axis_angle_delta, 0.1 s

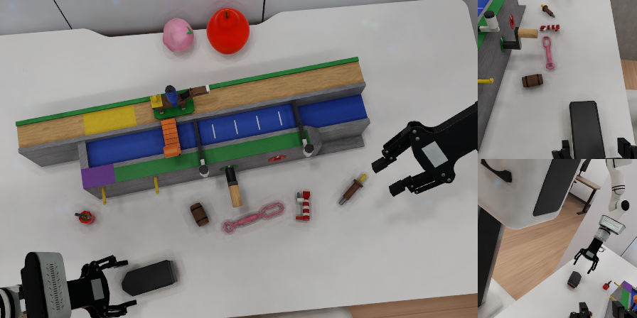R 283 -166 299, -32 81 -50, 73 54 41, 35. L 194 240 65, 10 -63 -77, -99 -15 -1, 62. Camera 165 48 932, 25 -3 -97, -12 -99 0

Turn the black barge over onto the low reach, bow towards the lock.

right position: 0.0 0.0 0.0; rotation: 0.84 -0.54 0.06 0.1; gripper: 3.4
left position: 0.0 -0.5 -0.6; rotation: -0.11 0.95 0.28 0.1
